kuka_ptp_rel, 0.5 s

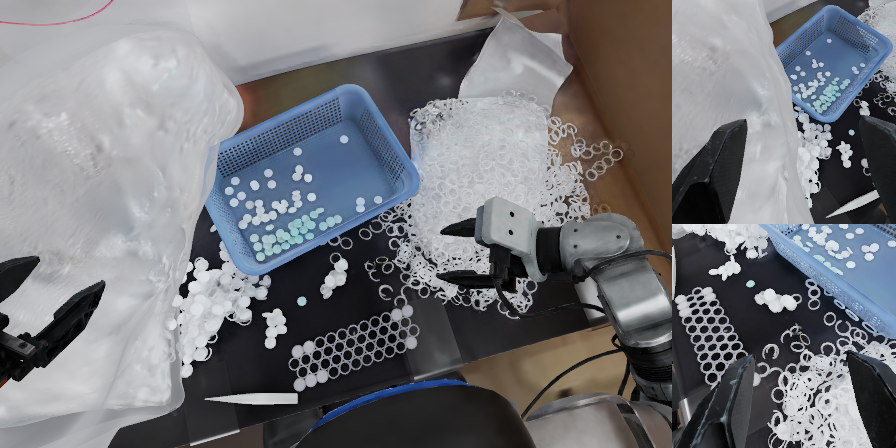R joints 7 -47 -20 -41 26 50 67, 198 -137 124, 31 75 -58, 89 -44 -10, 49. L joints -107 123 -60 -16 -84 68 -50, 233 223 298, 62 -51 -60, -60 -80 6, 59. Camera 104 24 705, 27 -7 -96, -26 -97 0

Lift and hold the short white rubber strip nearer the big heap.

R: PTP_REL {A1 -10.35, A2 -3.80, A3 12.62, A4 2.26, A5 -1.78, A6 1.27, A7 -0.82}
R: GRIP(44.0)
L: PTP_REL {A1 0.21, A2 -1.09, A3 -1.71, A4 -1.37, A5 -0.88, A6 -2.57, A7 0.15}
L: GRIP(57.3)
